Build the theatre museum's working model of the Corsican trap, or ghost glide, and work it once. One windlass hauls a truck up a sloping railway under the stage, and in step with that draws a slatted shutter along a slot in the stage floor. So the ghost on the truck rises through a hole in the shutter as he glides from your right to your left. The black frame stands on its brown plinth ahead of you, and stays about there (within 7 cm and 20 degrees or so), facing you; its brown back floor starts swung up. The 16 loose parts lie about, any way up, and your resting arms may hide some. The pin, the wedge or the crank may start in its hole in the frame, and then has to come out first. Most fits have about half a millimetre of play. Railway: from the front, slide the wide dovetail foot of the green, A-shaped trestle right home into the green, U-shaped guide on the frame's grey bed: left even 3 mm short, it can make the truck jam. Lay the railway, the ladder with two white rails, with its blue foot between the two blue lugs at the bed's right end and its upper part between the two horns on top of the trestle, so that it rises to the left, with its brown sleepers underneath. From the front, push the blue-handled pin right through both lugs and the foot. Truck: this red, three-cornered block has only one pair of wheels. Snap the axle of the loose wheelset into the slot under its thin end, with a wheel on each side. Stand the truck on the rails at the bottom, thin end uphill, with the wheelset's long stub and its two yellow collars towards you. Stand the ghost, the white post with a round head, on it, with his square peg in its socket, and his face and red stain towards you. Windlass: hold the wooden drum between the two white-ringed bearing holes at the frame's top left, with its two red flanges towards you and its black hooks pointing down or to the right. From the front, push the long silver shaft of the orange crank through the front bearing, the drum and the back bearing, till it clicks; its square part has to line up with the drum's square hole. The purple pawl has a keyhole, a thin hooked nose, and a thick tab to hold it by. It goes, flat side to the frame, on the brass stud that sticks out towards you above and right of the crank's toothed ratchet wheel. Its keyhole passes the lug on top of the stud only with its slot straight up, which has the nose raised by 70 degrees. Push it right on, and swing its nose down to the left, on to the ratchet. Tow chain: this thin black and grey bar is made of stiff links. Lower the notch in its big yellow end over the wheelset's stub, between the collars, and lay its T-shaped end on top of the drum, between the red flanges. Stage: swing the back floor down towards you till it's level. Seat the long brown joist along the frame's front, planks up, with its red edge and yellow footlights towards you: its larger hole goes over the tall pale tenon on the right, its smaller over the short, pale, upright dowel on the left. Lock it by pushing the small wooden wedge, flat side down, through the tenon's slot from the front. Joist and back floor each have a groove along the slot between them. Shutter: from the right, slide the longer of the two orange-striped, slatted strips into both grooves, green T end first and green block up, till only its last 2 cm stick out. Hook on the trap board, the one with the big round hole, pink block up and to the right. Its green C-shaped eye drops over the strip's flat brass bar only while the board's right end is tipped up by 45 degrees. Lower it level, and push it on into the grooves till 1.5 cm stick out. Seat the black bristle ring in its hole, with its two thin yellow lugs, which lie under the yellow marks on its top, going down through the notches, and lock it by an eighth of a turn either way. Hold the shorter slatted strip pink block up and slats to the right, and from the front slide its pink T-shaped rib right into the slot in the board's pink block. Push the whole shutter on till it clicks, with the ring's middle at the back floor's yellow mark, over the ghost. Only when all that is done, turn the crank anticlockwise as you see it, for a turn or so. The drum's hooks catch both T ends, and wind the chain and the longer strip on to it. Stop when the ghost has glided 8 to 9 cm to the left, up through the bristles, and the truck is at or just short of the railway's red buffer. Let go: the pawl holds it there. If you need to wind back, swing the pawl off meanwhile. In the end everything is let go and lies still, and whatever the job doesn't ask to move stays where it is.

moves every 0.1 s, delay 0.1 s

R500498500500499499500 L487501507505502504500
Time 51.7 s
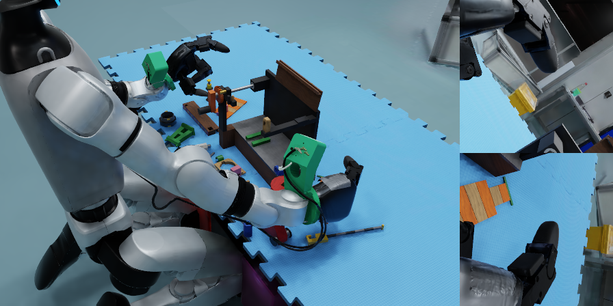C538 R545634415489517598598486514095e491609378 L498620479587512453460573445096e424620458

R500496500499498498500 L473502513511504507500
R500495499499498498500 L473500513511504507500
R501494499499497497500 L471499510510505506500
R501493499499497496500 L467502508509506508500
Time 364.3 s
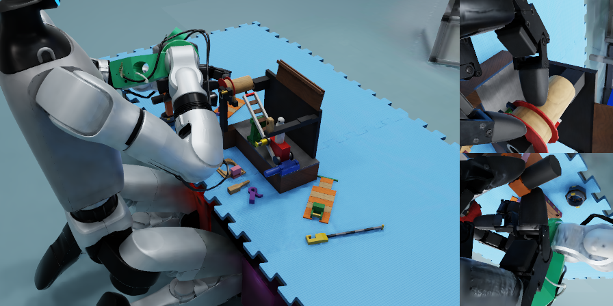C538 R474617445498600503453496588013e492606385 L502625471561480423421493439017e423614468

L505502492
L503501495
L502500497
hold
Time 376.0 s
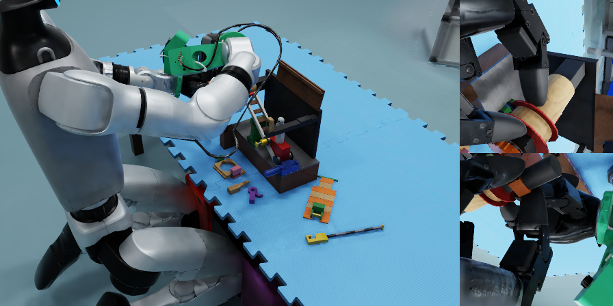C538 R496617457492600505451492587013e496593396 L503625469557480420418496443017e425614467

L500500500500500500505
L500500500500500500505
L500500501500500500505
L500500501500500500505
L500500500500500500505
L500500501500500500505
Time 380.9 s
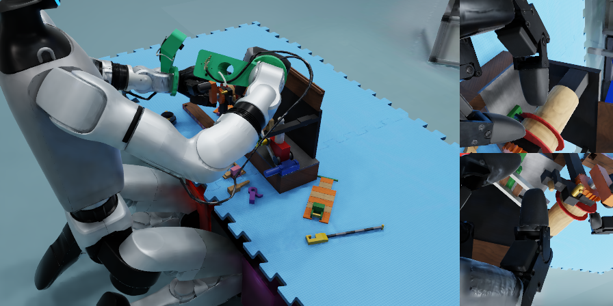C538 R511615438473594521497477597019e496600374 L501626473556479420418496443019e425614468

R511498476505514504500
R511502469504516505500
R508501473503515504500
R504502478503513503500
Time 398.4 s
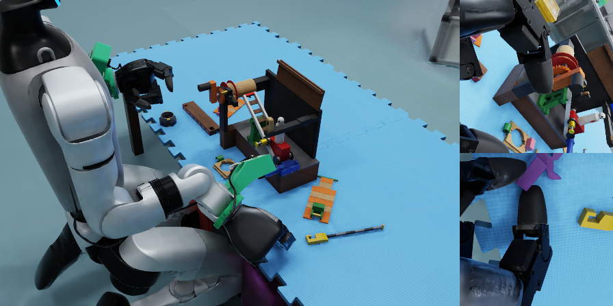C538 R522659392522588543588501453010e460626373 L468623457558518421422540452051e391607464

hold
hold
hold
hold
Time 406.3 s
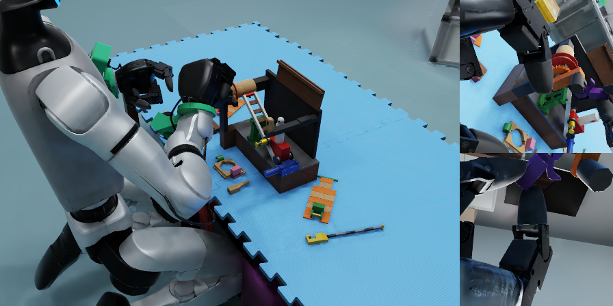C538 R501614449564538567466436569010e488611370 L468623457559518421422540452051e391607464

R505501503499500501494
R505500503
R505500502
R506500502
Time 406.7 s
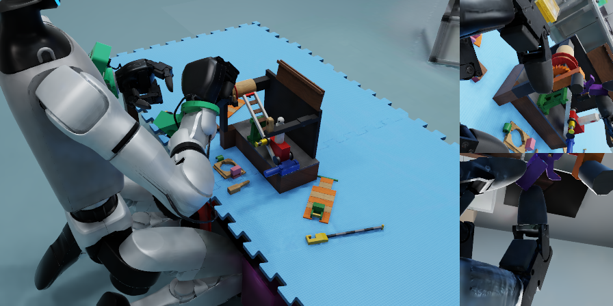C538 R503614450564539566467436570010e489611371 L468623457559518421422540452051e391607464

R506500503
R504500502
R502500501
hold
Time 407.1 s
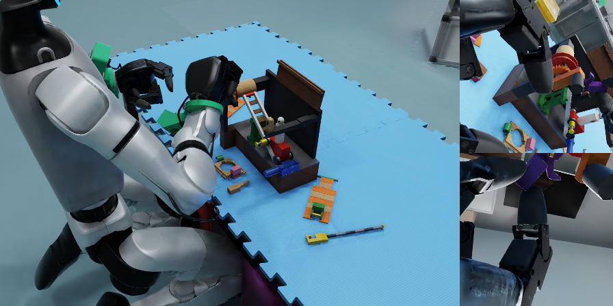C538 R504614450563540566467436570010e489610372 L468623457559518421422540452051e391607464

hold
R500499502494500497494
R499499503488500494494
R497499504483500492494
R496499504482501491494
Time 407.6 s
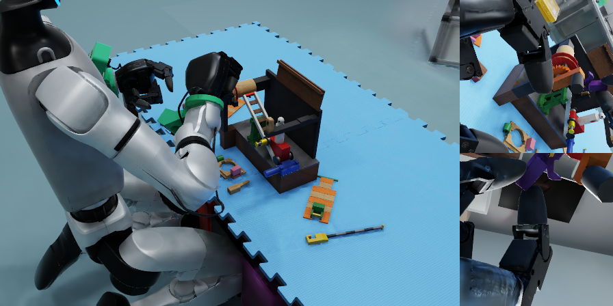C538 R504613451565544562464446576010e492607373 L468623457559518421422540452051e391607464

R496499504481501490494
R496500504482500490494
R496501504482500489494
R496501504482500489494
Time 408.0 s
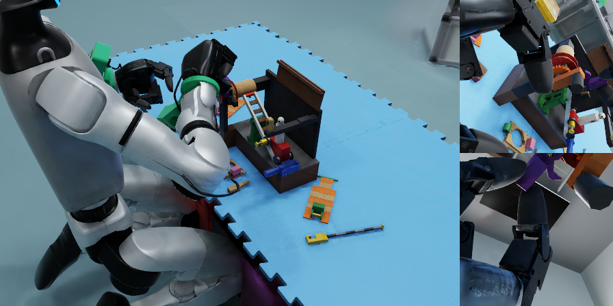C538 R503612453570549552460468586010e496602375 L468623457559518421422540452051e391607464

R497501504482500489494
R497502504482500490494
R497502504482501490494
R497502504482501490494
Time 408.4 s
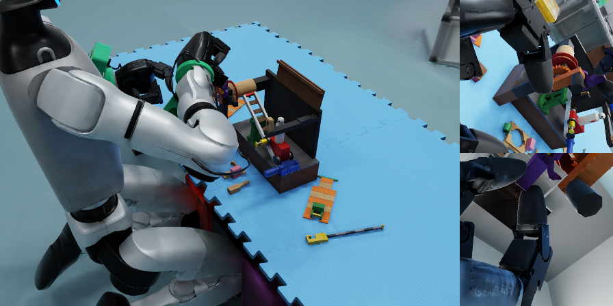C538 R502612454576550542457489590010e498597379 L468623457559518421422540452051e391607464

R498503504482501490494
R499503504482501490494
R499504504482501490494
R499504504482501490494
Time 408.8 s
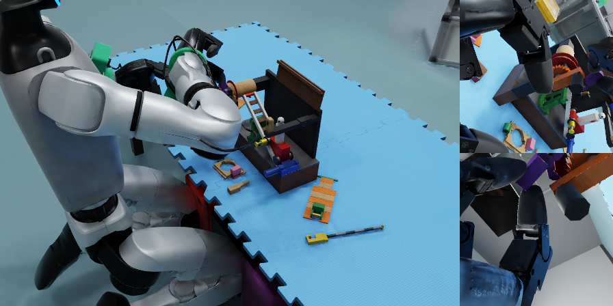C538 R501612456583548530457517589010e500591385 L468623457559518421422540452051e391607464

R500503502488501494494
R502502500494501498494
R502501499
hold
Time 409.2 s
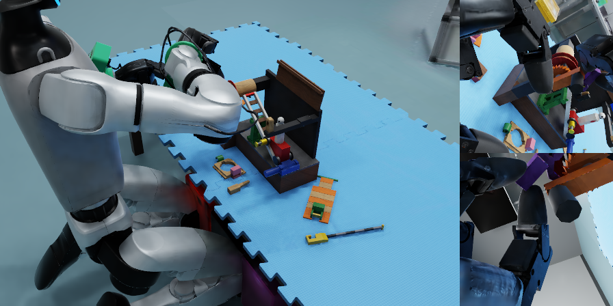C538 R501612457585546526458528587010e500588389 L468623457559518421422540452051e391607464

hold
hold
hold
hold
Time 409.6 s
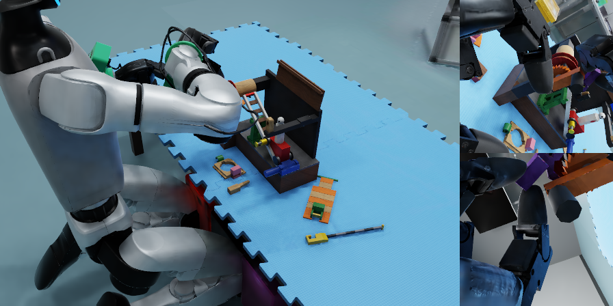C538 R501612457585546526458528586010e500588389 L468623457559518421422540452051e391607464

hold
R501500500500501500514
R500500500500501499513
R500500500500500499509
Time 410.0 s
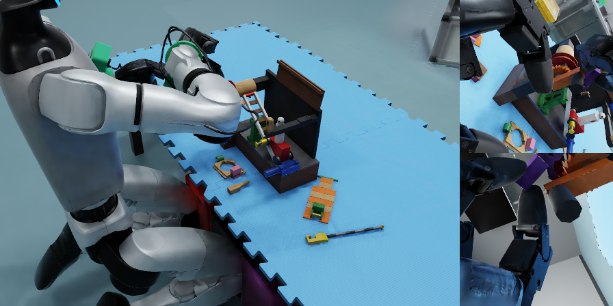C538 R501612457585547525459529586011e500588389 L468623457559518421422540452051e391607464

R500500500501500500506
R499499501501500500505
R500499501501500500505
hold
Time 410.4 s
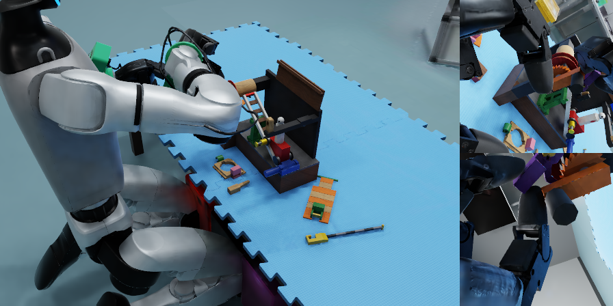C538 R501612456585547525459529586013e500588389 L468623457559518421422540452051e391607464

R500498501
hold
R494496499
R489493497
R488491498502500502500
R491490500503500504500
R496490503506501507500
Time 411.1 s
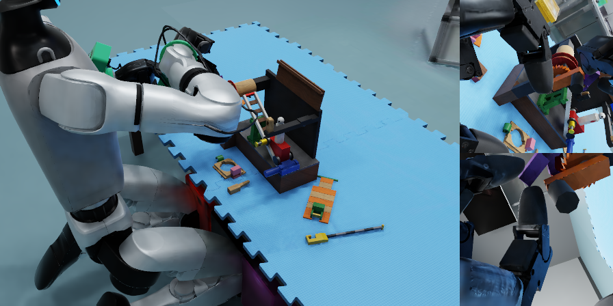C538 R498610456584547525459527587013e500588389 L468623457559518421422540452051e391607464

R499490505507502509500
R502490506508502510500
R503491506508503510500
R504491506508503511516
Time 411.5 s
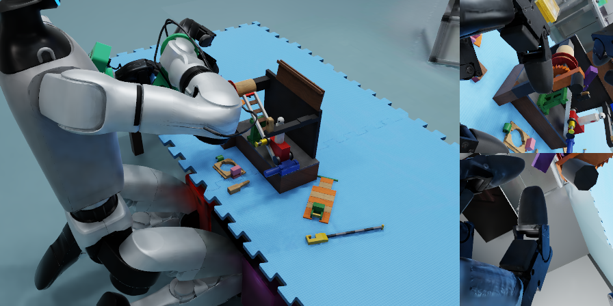C538 R498608457580553527459516590013e500589389 L468623457559518421422540452051e391607464

R504491506509503511516
R504489507510502513514
R505488507511503513511
R507486507513503515508
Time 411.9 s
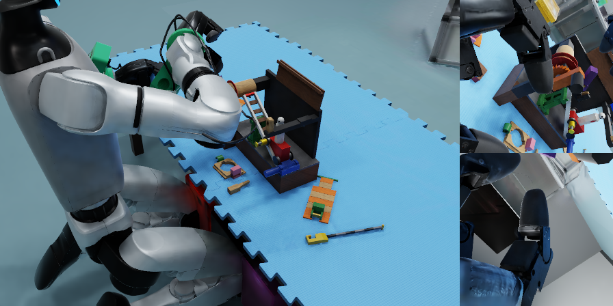C538 R500605459573561531461501592022e499590388 L468623457559518421422540452051e391607464

R508484507514504516507
R510483507516504517506
R512482506517504517505
R514482505517505517505
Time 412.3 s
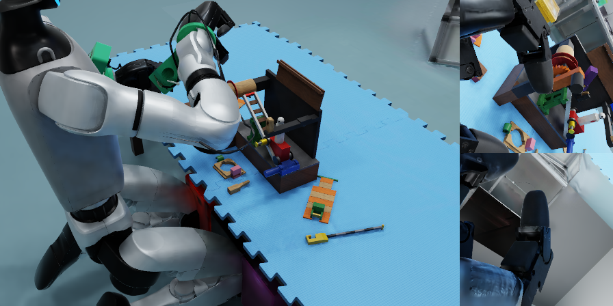C538 R503601462563567539467478592024e499593387 L468623457559518421422540452051e391607464

R514482504517505517505
R515482503518506516505
R517483501518506516505
R519483499518507515500
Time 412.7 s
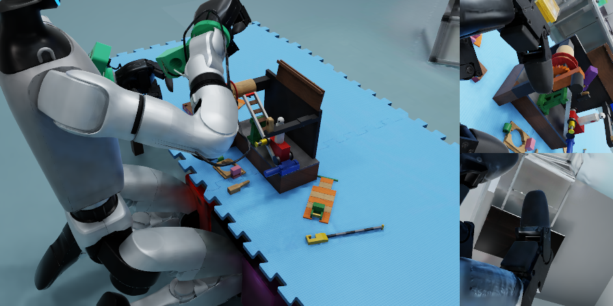C538 R508596463553569549480454587025e498596387 L468623457559518421422540452051e391607464

R520484498518507515500
R521485496518508515500
R521486495518508514500
R522487493518509514500
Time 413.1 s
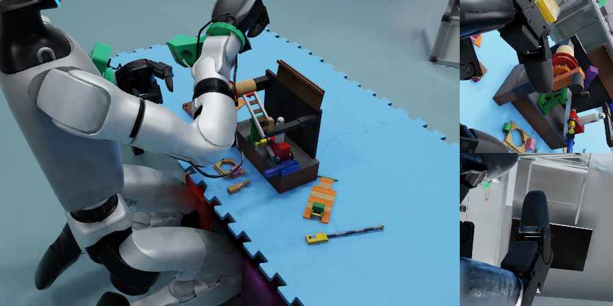C538 R514593462547567557495437578025e496599386 L468623457559518421422540452051e391607464

R523488491518509513500
R524490489518510513500
R525492488517510513500
R525494487517510512500
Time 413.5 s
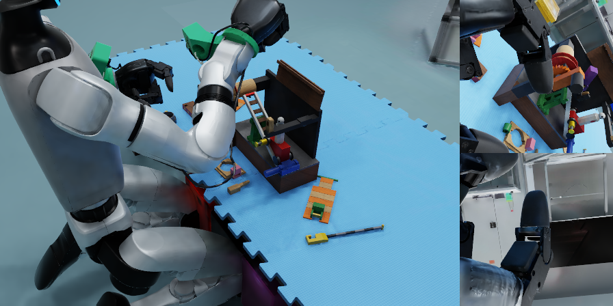C538 R523589459545561566518422560025e494603386 L468623457559518421422540452051e391607464

R525495486517511512500
R525497484516512512500
R525499483516512512500
R524502481515513511500e490511504
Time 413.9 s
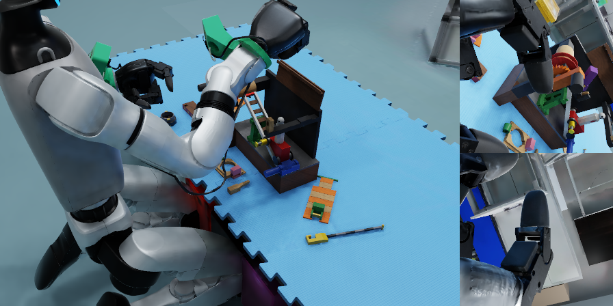C538 R533589453547554570538416539025e492606387 L468623457559518421422540452051e391607464

R524504481515513511500
R524505479514514510500
R524506477513515509500
R521510477512514510500
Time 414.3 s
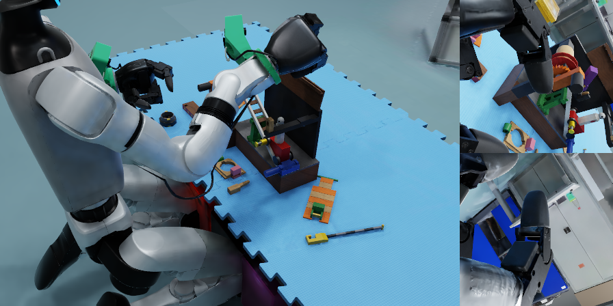C538 R542592445553549569555418515025e489609389 L468623457559518421422540452051e391607464

R519512477512514511500
R517514478511514510500
R515514479510513510500
R511513482508511508500
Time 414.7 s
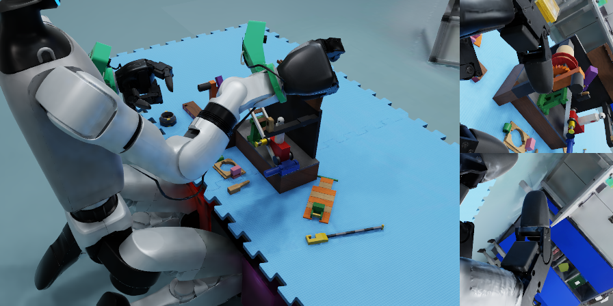C538 R549597436559547565567426492025e486611390 L468623457559518421422540452051e391607464

R509512485506510507500
R505511489505508505500
R504510490504507505500
R504511489505508505500
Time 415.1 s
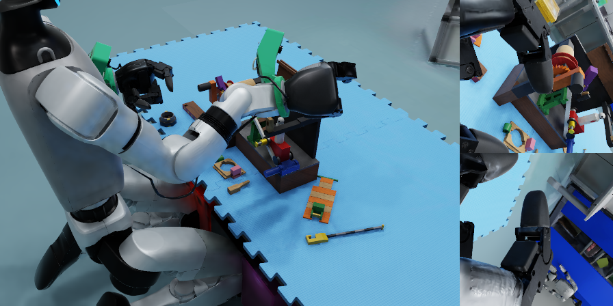C538 R553602429564549560572435477025e485612391 L468623457559518421422540452051e391607464

R504513488505509506500
R504518484505511508500
R505521481506512510500
R503523480506513510500
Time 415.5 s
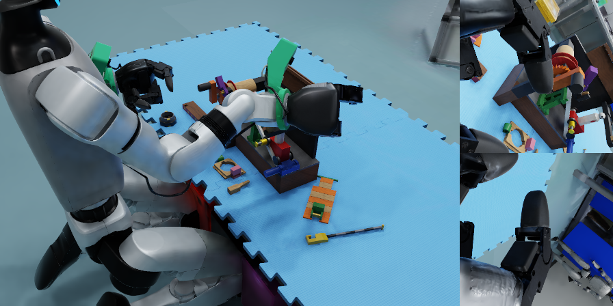C538 R555609422567552553574446461025e483613392 L468623457559518421422540452051e391607464

R502524480505513510500
R500524480504513510500
R499525480504513511500
R496527481503513512500
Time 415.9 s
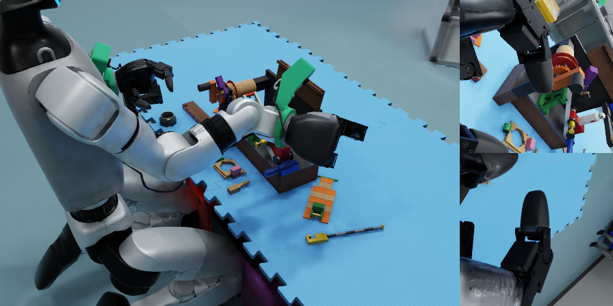C538 R556620412568559544572461442025e482614393 L468623457559518421422540452051e391607464

R494527481503513512500
R495517489502508507500
R494516489501508507500
R493519488501509508500
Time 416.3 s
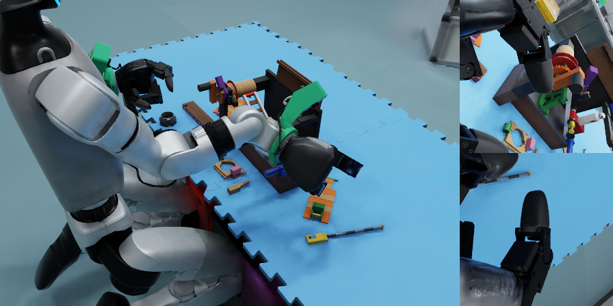C538 R555629404565567536566474430025e481614394 L468623457559518421422540452051e391607464

R493515492501507507500
R493514493501506507500
R492513493500506506500
R492514493500506507500
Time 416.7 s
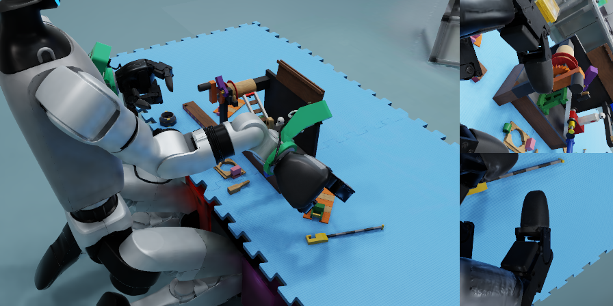C538 R551638399559575530559485421025e480614395 L468623457559518421422540452051e391607464

R496505499499503503500
R496503500499502502500
R497501502499501501500
R497500502500501501500
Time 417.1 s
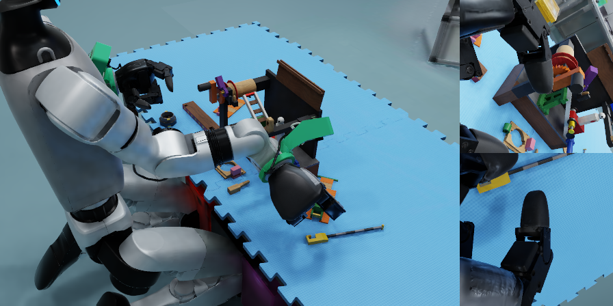C538 R548642396555579527554490417025e480615395 L468623457559518421422540452051e391607464

R498500502499500501500
R499499503499499500500
R500498503499499499500
R500497503499499499500
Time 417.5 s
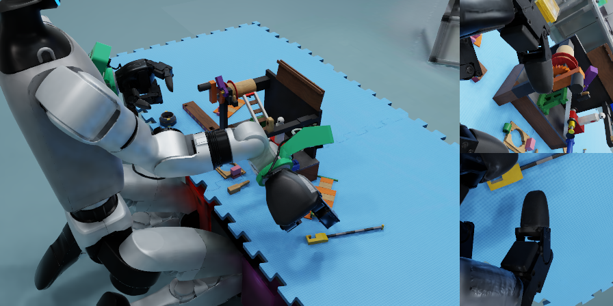C538 R547645394553581526552493415025e480615395 L468623457559518421422540452051e391607464

R500498503499499500500
R500497504498499499500
R501495505498498498500
R504492506498497496500
